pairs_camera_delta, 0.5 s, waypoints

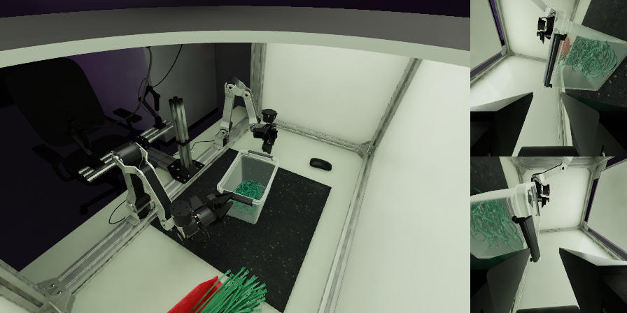R -16 150 791, 77 -41 48, 5 -71 -70, 50. L 166 -39 1057, -2 65 -76, -17 75 64, 51. Camera 820, 0 -76 -64

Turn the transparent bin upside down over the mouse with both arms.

R: position x=+3 y=+21 z=+16 rotation rx=-4.0 ry=-1.7 rz=-5.3 grip=+1 | L: position x=-34 y=-6 z=+2 rotation rx=-1.4 ry=+10.8 rz=-4.3 grip=-1
